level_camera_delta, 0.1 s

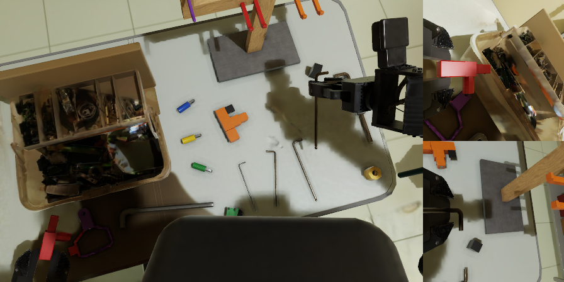R 240 660 286, -31 82 48, 94 21 25, 7. L -349 708 -78, -14 54 83, 90 42 -12, 24. Camera 780, 0 97 23, 100 0 0

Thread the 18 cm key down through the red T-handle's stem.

R495490504504502504493 L507494507502504503476
